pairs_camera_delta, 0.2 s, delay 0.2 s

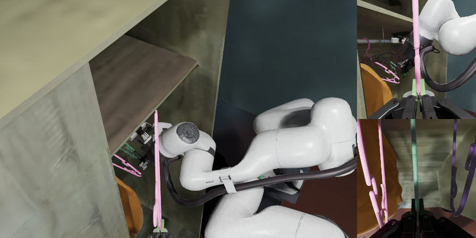R -133 156 1263, -48 34 81, 52 -63 57, 7. L -54 318 1015, -1 -86 51, 100 -1 0, 7. Camera 1373, 0 -68 -74

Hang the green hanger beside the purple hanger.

R: position x=-2 y=+1 z=-2 rotation rx=-0.7 ry=-1.1 rz=-1.2 grip=-7 | L: position x=+0 y=+0 z=+0 rotation rx=+0.0 ry=+0.0 rz=-0.1 grip=-7
